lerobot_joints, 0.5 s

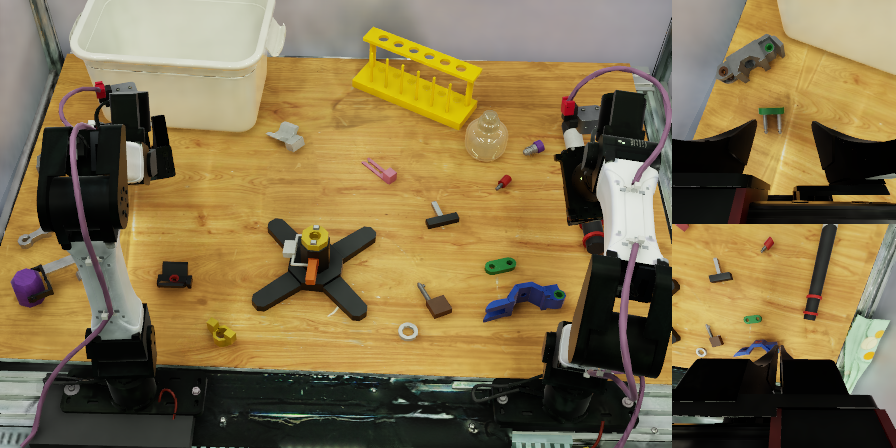R joints -11 59 50 -48 -11 -17, 239 -327 156, 56 9 -82, 17 -99 1, 0. L joints 4 92 42 11 -17 -6, 393 379 68, 72 35 -60, 37 -93 -9, 88. Camera -668 0 1199, 64 2 -77, 3 -100 0
{"right_j1.pos": -10.5, "right_j2.pos": 59.0, "right_j3.pos": 50.1, "right_j4.pos": -48.3, "right_j5.pos": -10.9, "right_j6.pos": -17.5, "right_grip.pos": 0, "left_j1.pos": 3.9, "left_j2.pos": 92.3, "left_j3.pos": 42.2, "left_j4.pos": 11.4, "left_j5.pos": -16.7, "left_j6.pos": -5.9, "left_grip.pos": 98}

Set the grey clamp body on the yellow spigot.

{"right_j1.pos": -10.5, "right_j2.pos": 59.0, "right_j3.pos": 50.1, "right_j4.pos": -48.3, "right_j5.pos": -10.9, "right_j6.pos": -17.5, "right_grip.pos": 0, "left_j1.pos": 6.7, "left_j2.pos": 102.8, "left_j3.pos": 53.7, "left_j4.pos": 12.6, "left_j5.pos": -32.4, "left_j6.pos": -21.2, "left_grip.pos": 99}
